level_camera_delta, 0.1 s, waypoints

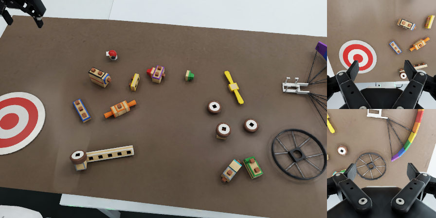R 517 512 482, 2 100 -9, 100 -2 -6, 87. L -394 521 571, 0 100 -3, 99 -1 -15, 88. Camera 859, -1 87 49, 100 1 0

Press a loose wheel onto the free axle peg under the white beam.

R450520500
